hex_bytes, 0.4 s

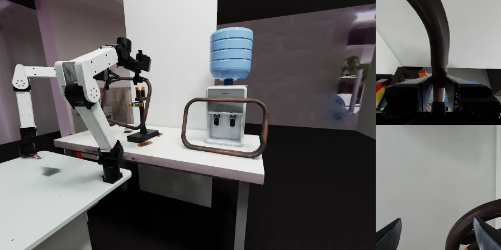R -218 -69 923, 40 26 88, -18 96 -20, 65. L -463 -52 1157, 81 11 57, 10 -99 5, 20. Camera 377, 0 23 97, 100 1 0

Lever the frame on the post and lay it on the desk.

AD07E982489D7FE7E94199947896AB7F876A7E5FFF
